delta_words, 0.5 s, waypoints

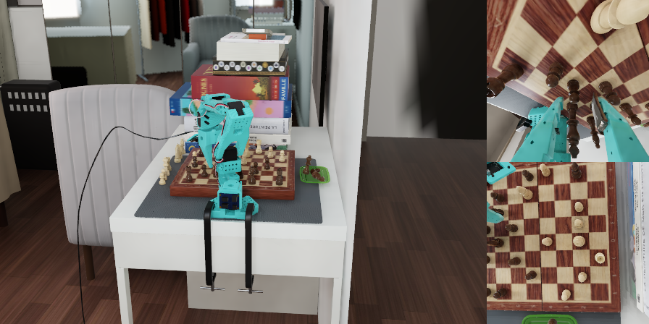R -63 431 1179, -1 100 3, 76 -1 65, 22. Camera 492, 0 34 94, 100 1 0

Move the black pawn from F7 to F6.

R right 2 down 14 tipaway 0 close 22
